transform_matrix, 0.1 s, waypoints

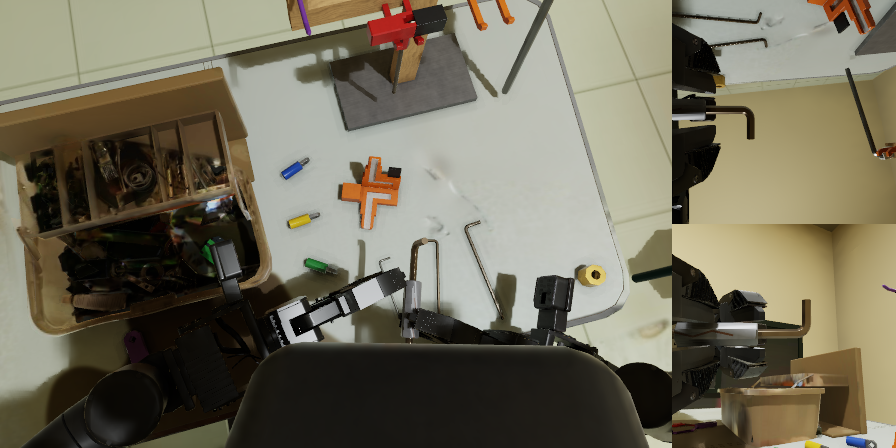R 165 -79 123, 53 81 24, 11 21 -97, 21. L 220 -62 133, 21 -96 -17, -11 -20 97, 30. Camera 156 24 780, 23 -5 -97, -23 -97 0
right matrix: 0.840 0.112 0.531 0.165 -0.542 0.208 0.814 -0.079 -0.019 -0.972 0.236 0.123; gripper: 0.021
left matrix: 0.970 -0.113 0.214 0.220 0.189 -0.199 -0.962 -0.062 0.152 0.974 -0.171 0.133; gripper: 0.030

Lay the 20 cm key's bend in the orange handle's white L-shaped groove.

right matrix: 0.842 0.114 0.527 0.165 -0.539 0.201 0.818 -0.080 -0.013 -0.973 0.231 0.122; gripper: 0.000
left matrix: 0.969 -0.118 0.216 0.223 0.190 -0.198 -0.962 -0.072 0.157 0.973 -0.170 0.130; gripper: 0.028
